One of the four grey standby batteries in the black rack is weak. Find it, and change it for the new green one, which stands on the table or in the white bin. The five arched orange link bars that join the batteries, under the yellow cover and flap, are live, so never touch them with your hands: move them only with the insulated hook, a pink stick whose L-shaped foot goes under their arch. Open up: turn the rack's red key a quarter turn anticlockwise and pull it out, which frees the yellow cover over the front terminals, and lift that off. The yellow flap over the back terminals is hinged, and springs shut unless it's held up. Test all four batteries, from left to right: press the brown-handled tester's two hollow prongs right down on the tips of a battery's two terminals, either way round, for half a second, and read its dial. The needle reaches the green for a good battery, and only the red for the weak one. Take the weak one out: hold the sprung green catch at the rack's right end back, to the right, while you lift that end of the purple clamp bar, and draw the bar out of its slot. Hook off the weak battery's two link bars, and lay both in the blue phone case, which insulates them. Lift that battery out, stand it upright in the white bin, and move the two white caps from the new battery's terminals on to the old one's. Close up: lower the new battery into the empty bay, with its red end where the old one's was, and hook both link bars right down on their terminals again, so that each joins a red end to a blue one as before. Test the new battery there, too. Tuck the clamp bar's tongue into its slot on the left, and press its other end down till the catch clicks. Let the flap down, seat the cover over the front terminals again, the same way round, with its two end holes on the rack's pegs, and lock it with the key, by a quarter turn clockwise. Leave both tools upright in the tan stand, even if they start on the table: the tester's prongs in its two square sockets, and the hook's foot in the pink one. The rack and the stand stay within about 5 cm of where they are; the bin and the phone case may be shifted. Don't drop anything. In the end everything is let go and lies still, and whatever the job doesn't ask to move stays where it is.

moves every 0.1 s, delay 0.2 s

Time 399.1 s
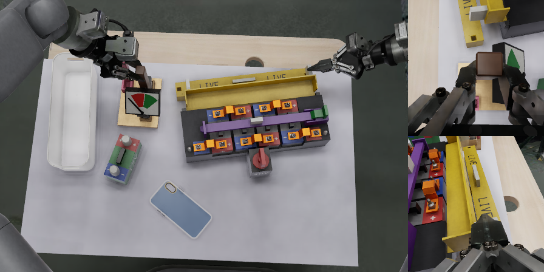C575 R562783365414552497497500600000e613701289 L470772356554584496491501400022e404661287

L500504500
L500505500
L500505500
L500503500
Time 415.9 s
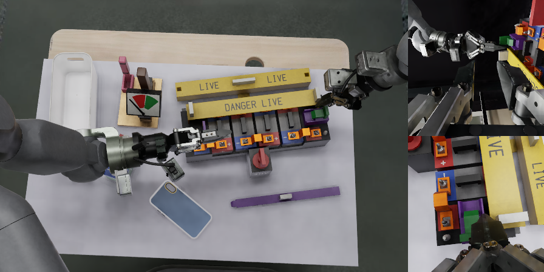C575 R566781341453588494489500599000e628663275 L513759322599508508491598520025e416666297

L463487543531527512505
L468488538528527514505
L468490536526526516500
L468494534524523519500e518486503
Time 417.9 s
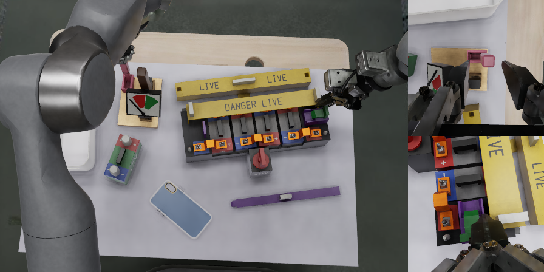C575 R566781341453588494489500599000e628663275 L454770368472596500508502600036e456640298

Le496501501
L501499501e496501500
L502500500
hold
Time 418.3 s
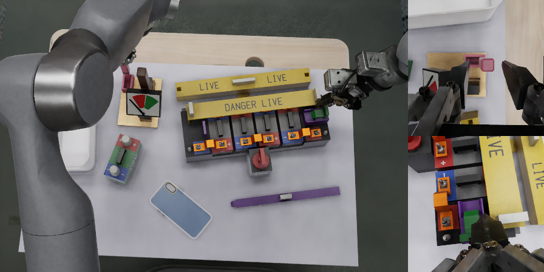C575 R566781341453588494489500599000e628663275 L453771368469595502509501600036e455642299

hold
L501499501
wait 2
R499499504500500501500 L501503502499500500500
R498497509500501503500 L501507504498500500500
R498494519499502509500 L500515504
R497492525499502514500 L499521503498500501500e485524511
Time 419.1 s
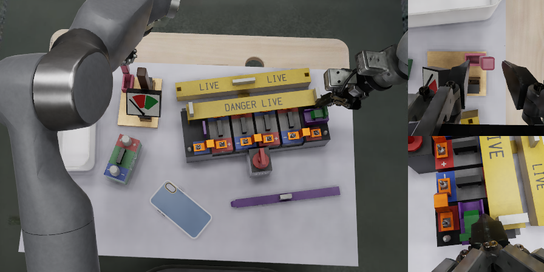C575 R566781342452587494488500599000e628664276 L454772368469595501509502600036e454643300

R500496532500504516500 L498525501e481527511
R500498534500505517500 L503527499
R500505534500505517500 L502518499
R500510534500504517500 L500511500
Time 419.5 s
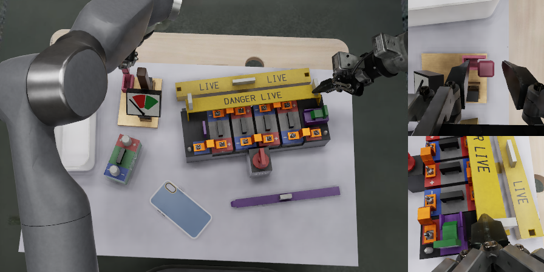C575 R563778350435576493491501600000e626673280 L453780369468595499509504600036e450651303

R501514528500504515500 L500505501501500500464e487509502
R502517524500504513500 L500502501501500500464e484508501
R503515516500503509500 L502501498499499498474
R503513511500503505500 L502501499499500499485
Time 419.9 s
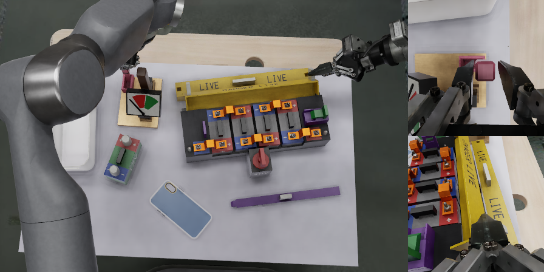C575 R562779361418558495494501600000e619689286 L453784370468595500509503600021e449655304

R502506505 L501501499499500499485
R502503502 L501501499500500500485e495503500
hold
L501501498
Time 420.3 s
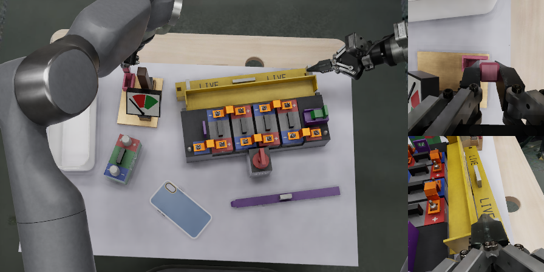C575 R562783365415552497497501600000e614700289 L453784370468595499509504600016e446656305

hold
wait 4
L501495499
L501489499
L501482500
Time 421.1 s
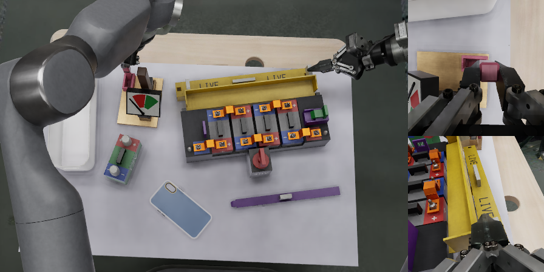C575 R562783365415552497497501600000e614700289 L453784369468595500509503600016e445656304

L500477502
L500475502e490489494
L500475502e489490494
L502473501500499497490
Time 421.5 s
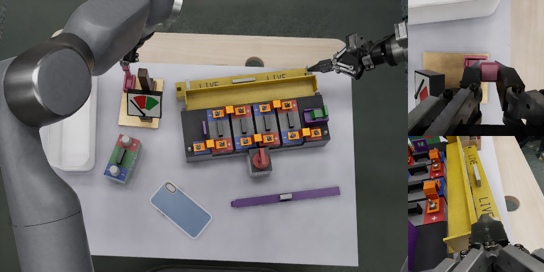C575 R562783365415552497497501600000e614700289 L454778368468595499509504599016e444652303

L503468501500499495490
L505455500499498491490
L508446499498498488490
L508444500499498487490
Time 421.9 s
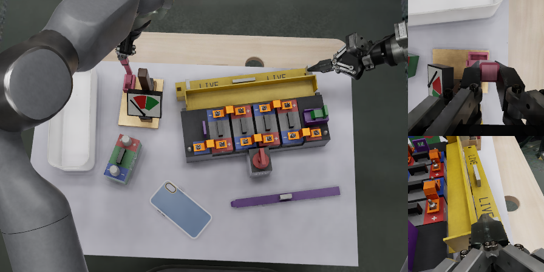C575 R562783365415552497497501600000e614700289 L455767367474596497508506600016e439647299

L508449500499497486490
L512461497498494482490
L515469495498491477490e471493484
L516482493497488474490e465501484
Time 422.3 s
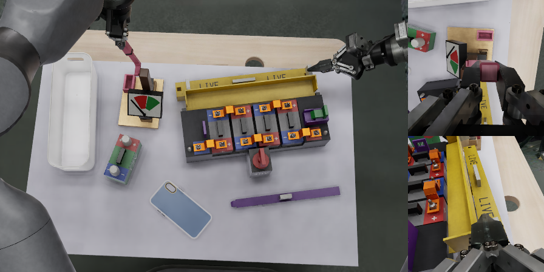C575 R562783365415552497497501600000e614700289 L460746365498600492505508600016e428640291

L513491493497486474490
L516500490497485472490
L519504488496485472490
L520507486495483472490e457528481
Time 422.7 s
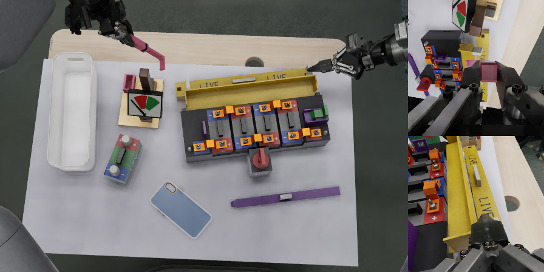C575 R562783365415552497497501600000e614700289 L467741362533594492492511599016e415642285

L521507487494481473490
L521508485493477474490
L523509484492475474490
L524509480489471474490
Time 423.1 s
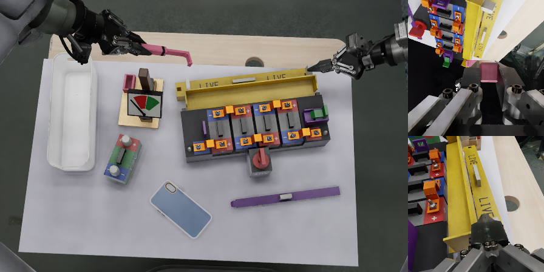C575 R562783365415552497497501600000e614700289 L477743358572570505468525591016e395656274

L526509479487468475490
L529510476483464477490
L532510474480461479490
L535511470475459482490
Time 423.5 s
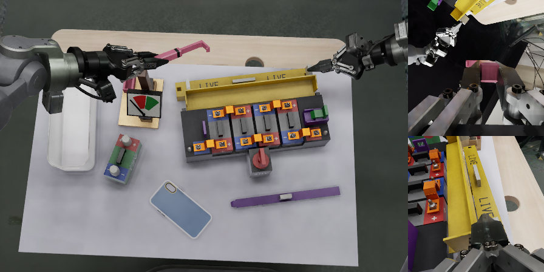C575 R562783365415552497497501600000e614700289 L485746355583546532446550567016e382668262

L537511469470459484490
L537510468466461487490
L536509470464462490490
L535506474463466492490
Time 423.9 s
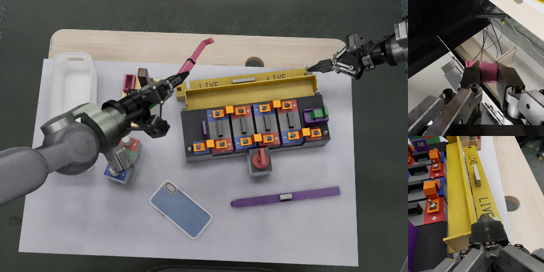C575 R562783365415552497497501600000e614700289 L497751347558548566442581492016e382674262

L534504477463470493490
L529501485464473495490
L518504492460469498490e573414533
L518503494454466498490e568432526
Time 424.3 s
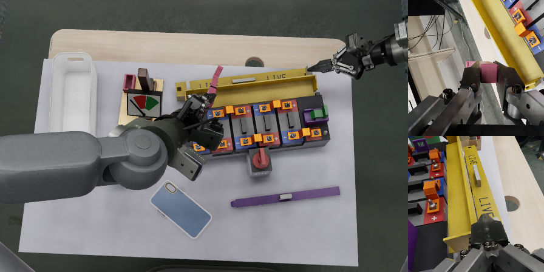C575 R562783365415552497497501600000e614700289 L510755336541573555464568436016e397666281

L521501493451465497490e563450522
L524498495455469496490e553468519
L525497500463474496490e544482516
L513503511482485498490
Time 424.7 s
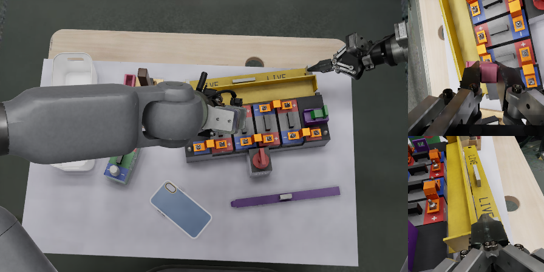C575 R562783365415552497497501600000e614700289 L515759329531592524492528404016e413651289

L502512508492493499490
L500515501496497500490e515493503
L500513502e518485501
L497506505
